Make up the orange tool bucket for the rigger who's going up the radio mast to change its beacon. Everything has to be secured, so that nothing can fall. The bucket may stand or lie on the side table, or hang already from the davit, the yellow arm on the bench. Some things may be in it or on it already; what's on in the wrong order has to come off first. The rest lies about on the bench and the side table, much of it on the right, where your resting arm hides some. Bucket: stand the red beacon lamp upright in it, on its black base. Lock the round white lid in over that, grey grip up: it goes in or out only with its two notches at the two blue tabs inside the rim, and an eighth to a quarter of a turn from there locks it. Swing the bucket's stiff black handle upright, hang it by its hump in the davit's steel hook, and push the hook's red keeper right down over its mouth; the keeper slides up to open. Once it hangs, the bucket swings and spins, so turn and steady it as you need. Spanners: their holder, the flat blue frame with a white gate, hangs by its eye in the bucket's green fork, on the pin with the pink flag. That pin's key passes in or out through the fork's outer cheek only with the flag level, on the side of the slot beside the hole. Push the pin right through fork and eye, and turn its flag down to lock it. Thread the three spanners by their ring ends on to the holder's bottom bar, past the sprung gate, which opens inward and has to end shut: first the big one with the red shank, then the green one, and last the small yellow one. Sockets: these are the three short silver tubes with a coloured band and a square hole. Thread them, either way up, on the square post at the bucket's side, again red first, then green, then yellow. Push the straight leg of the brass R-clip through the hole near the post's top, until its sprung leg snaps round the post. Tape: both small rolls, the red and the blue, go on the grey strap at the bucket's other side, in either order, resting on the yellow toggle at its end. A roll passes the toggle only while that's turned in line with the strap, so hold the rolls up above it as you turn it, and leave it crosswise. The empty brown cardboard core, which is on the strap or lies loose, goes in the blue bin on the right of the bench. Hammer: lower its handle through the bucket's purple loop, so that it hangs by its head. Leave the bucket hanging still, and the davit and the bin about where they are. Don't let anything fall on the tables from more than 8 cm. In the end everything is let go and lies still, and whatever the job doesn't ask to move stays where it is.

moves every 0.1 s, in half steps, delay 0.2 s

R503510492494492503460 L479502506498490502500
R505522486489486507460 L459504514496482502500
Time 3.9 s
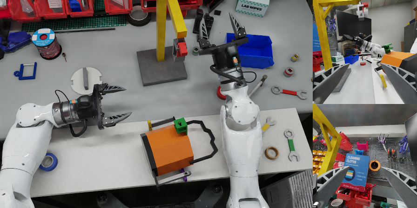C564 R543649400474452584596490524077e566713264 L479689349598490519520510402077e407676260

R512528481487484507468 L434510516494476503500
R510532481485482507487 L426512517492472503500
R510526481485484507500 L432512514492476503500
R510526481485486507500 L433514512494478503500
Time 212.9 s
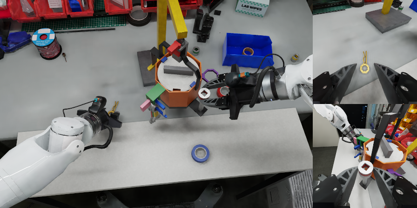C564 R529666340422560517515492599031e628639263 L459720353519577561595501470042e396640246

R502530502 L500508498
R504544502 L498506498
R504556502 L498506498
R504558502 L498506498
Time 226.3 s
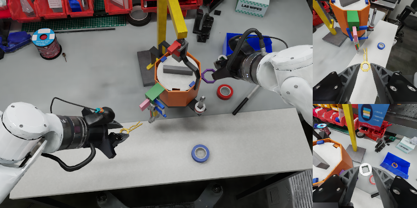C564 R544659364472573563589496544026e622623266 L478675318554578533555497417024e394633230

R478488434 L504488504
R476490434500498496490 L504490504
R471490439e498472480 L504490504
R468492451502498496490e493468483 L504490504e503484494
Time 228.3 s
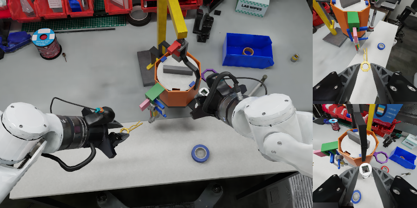C564 R530661341475574563589492545026e620613260 L478675318554577533555497417024e396626227

L504490504
L504490504
L504490504
L503488506
L503488506
L501490506
L502490504
L504488504
L504488504
L504490504
R502506502500496498490 L504490504
R502514504498494498490 L504490504
R502524502 L504490504
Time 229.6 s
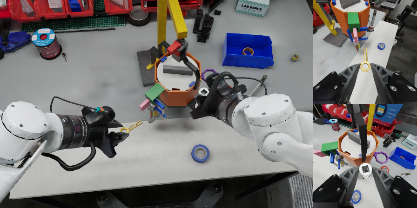C564 R530661341474574563588491547026e620614261 L478675318554578533555497417024e396625227

R504526504 L504490504
R504528502 L502492504
R502528500 L500494502
R502528500 L500496502
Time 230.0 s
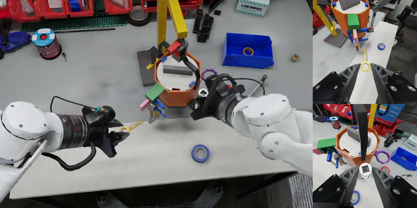C564 R531665342474574562588491548026e621615261 L478674318554577534555498416024e396625227

R502530500
R502540502
R502544502
R502542498
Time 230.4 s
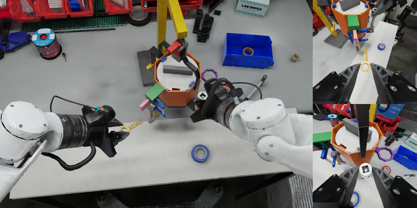C564 R531671343474574562588491547026e621618262 L478674318554577534555498416024e396625227

R502526498
R502520500
R502520502
R502522500
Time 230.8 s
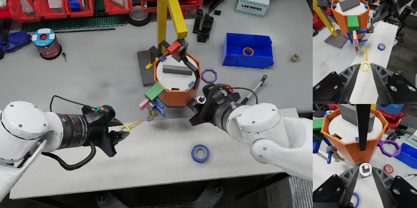C564 R531676344474574562588491548026e622620264 L478673318554577534555499416024e396625227

R502520498
R502518500
R502518500
R502518500
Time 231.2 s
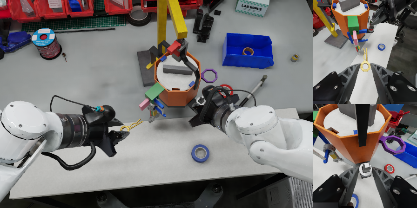C564 R531680344474574562587491548026e622621264 L478673318554577534555499416024e396625227

R500512498
R500506498
hold
hold
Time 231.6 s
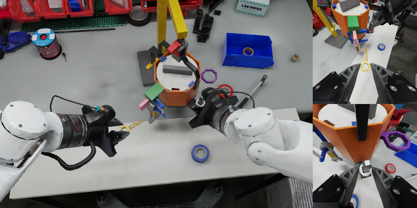C564 R531682344474574562587492548026e622621265 L478673318554577534555499416024e396625227

hold
hold
hold
hold
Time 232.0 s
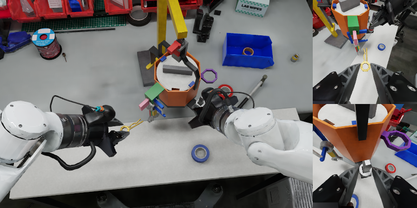C564 R531682344474574561588492548026e622621265 L478673318554577534555499416024e396625227

hold
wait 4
R500500500500498500517
R500500500500498500517
R500500500500500500514
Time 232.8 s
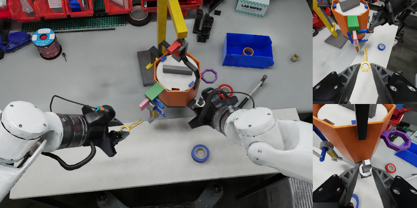C564 R531682344473574561587492548028e622621265 L478673318554577534555499416024e396625227

hold
hold
hold
hold
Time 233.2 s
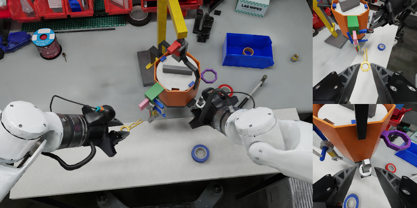C564 R531682344473574561587492548042e623622263 L478673318554577534555499416025e396625227

R505482486
R512466473
R534452477502502502500
R554450485504506502500
R557474513504510502500
R553500535504510502500
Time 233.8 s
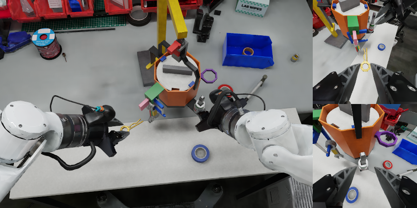C564 R539675339475575561589493546042e626625258 L478673318554577534555499416025e396625227

R557518541500510502500
R534516523498506502500
R536516525500508502500
R547518536502510502500
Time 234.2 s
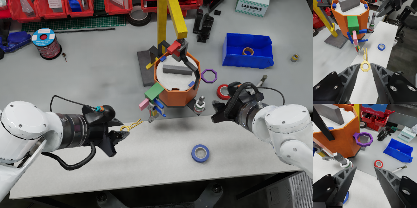C564 R549676346478573565591493540042e630632254 L478673318554577534555499416025e396625227

R559524541500512502500
R536516523498506502500
R536516523498506502500
R547518536502510500500
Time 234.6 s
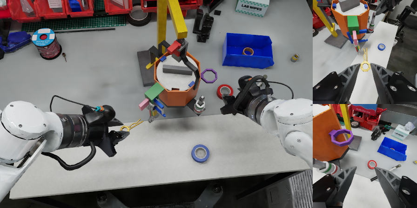C564 R557679352481573566594493535042e631635253 L478673318554577534555499416025e396625227

R559524541500512502500
R534516523500506502500
R538516525500508502500
R547518534500508502500
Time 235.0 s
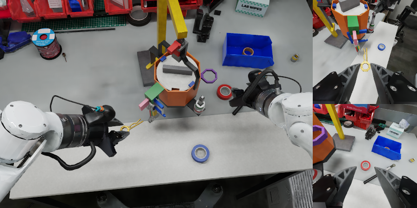C564 R566682359484572568595493529042e632637252 L478673318554577534555499416025e396625227

R561522542500512502500
R538516525500508502500
R538516525500508502500
R549518535500510502500
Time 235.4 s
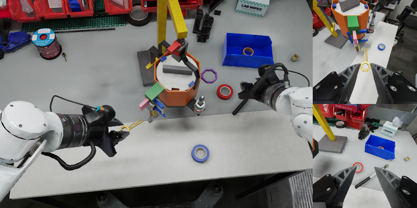C564 R575685366487571569597494524042e632638252 L478673318554577534555499416025e396625227

R561524542500512500500
R536516525500506500500
R536516523500506502500
R547518536502508502500
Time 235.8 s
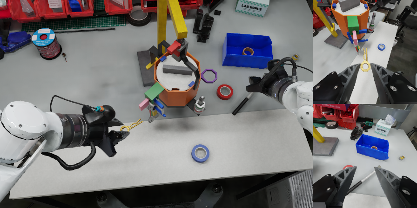C564 R584688372491570570598495518042e632638253 L478673318554577534555499416025e396625227

R561524542500512500500
R538516523500508500500
R538514525500508500500
R547518536500508502500
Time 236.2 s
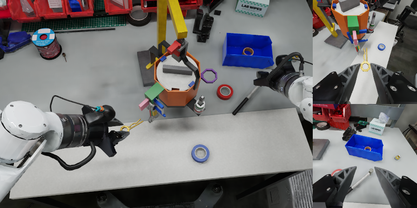C564 R593691379495570572599496512042e631638255 L478673318554577534555499416025e396625227

R563522542500512500500
R542518524500508500500
R538516525500506500500
R547518536502508502500
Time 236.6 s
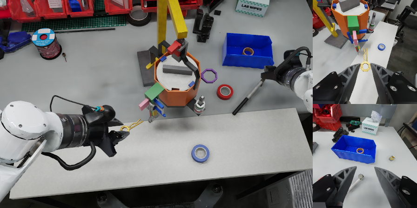C564 R601694386498569572600496506042e629636259 L478673318554577534555499416025e396625227

R561522542502512500500
R540518524500508500500
R538518523498508500500e492508519
R549518535500510502500e488508527
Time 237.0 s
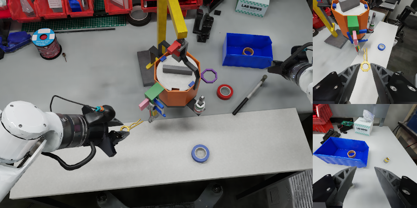C564 R610697393502568573600497500042e628636263 L478673318554577534555499416025e396625227

R559520541502510502500
R540516526500506500500
R540516526500508500500
R549518535502510500500
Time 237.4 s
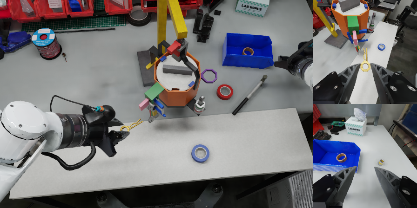C564 R620700400505568573600499494042e624636269 L478673318554577534555499416025e396625227

R557520537500510500500
R540518524498506500500
R534514519500506500500
R532512519502506500500
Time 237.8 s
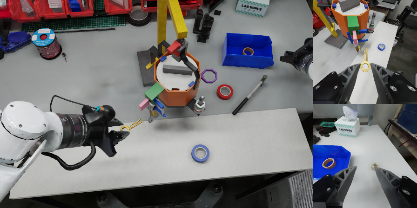C564 R628703406509567573599499489042e621637274 L478673318554577534555499416025e396625227

R530510519500506500500
R523510516
R519506514500504500500
R517506510
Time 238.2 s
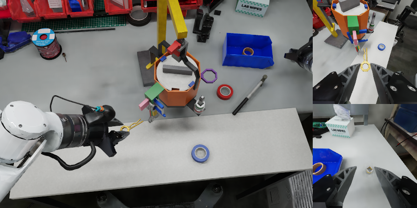C564 R633705410511567573599500486042e618638278 L478673318554577534555499416025e396625227

R513504509
R511504509500502500500
R511504507
R511504509502502500500e495514508
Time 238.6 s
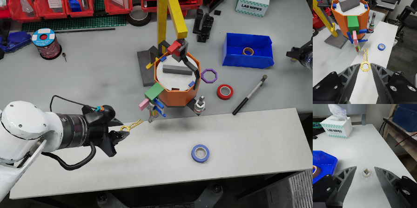C564 R636706412512567573599500484042e617639281 L478673318554577534555499416025e396625227

R510502505
hold
hold
hold
